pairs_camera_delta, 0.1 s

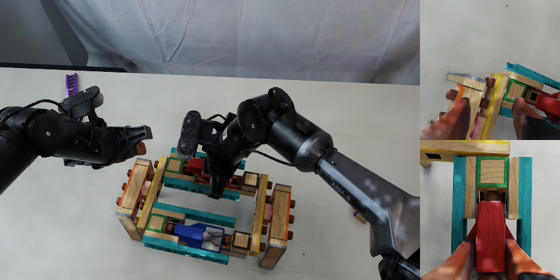R -1 50 647, -35 39 85, 21 -86 47, 21. L -149 21 613, 34 15 93, 91 -31 -28, 35. Camera 758, 0 -55 -83

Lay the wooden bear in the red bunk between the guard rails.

R: position x=+2 y=-1 z=+3 rotation rx=+0.0 ry=+0.1 rz=+0.1 grip=-21 | L: position x=+0 y=+0 z=+0 rotation rx=+0.0 ry=+0.0 rz=+0.1
